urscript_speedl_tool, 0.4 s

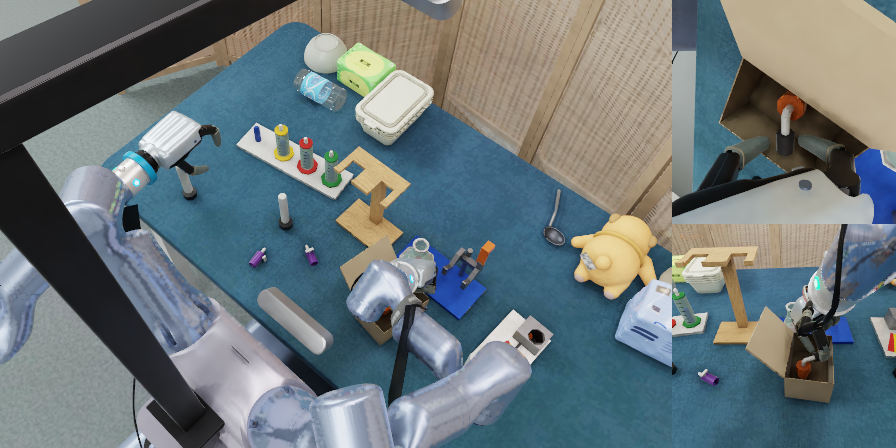R 127 1138 490, -5 91 -42, 30 41 86, 29, tips 3 73 131, 5 125 138, -7 87 84, -25 86 81, -44 91 80. L -246 996 745, 51 84 19, 44 -44 78, 42, tips -1 62 137, 1 126 145, 11 83 87, 29 84 82, 48 90 80. Camera 1196, 0 86 51, 100 0 0

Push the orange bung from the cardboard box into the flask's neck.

speedl(in_tool([-0.003, -0.015, -0.023, 0.01, 0.00, 0.00]), a=5) # right
rq_move(187) # right
set_thumb([0.000, 0.000, 0.000]) # right
set_index([0.000, 0.000, 0.000]) # right
set_middle([0.000, 0.000, 0.000]) # right
set_ring([0.000, 0.000, 0.000]) # right
set_little([0.000, 0.000, 0.000]) # right
speedl(in_tool([0.000, 0.000, 0.000, 0.00, 0.00, 0.00]), a=5) # left
rq_move(151) # left
set_thumb([0.000, 0.000, 0.000]) # left
set_index([0.000, 0.000, 0.000]) # left
set_middle([0.000, 0.000, 0.000]) # left
set_ring([0.000, 0.000, 0.000]) # left
set_little([0.000, 0.000, 0.000]) # left
